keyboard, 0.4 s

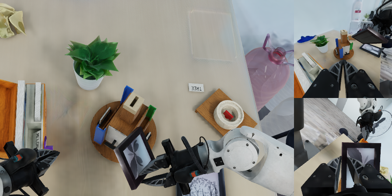R 177 951 284, -81 56 -17, -48 -48 73, 15. L -56 939 319, 66 50 56, 65 0 -76, 0. Camera 1170, 17 87 47, 98 -19 0

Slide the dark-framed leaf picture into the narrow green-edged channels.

R> d10 r28 w18 k5 e10 j11 x15
